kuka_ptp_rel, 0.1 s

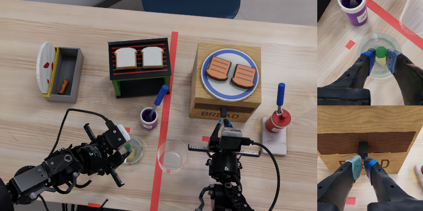R joints -3 23 -39 70 38 -25 26, 323 -138 100, 96 2 -27, 2 -100 0, 3. L joints -9 -50 59 94 -34 -4 13, 233 91 76, 45 -53 -72, -77 -64 -1, 14. Camera 54 -10 899, 34 4 -94, 12 -99 0

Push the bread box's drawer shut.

R: PTP_REL {A1 -2.43, A2 1.14, A3 0.22, A4 3.69, A5 -0.08, A6 -1.55, A7 -0.47}
R: GRIP(2.5)
L: PTP_REL {A1 -0.05, A2 0.44, A3 0.16, A4 -1.04, A5 0.25, A6 -0.24, A7 -0.54}
L: GRIP(0.0)
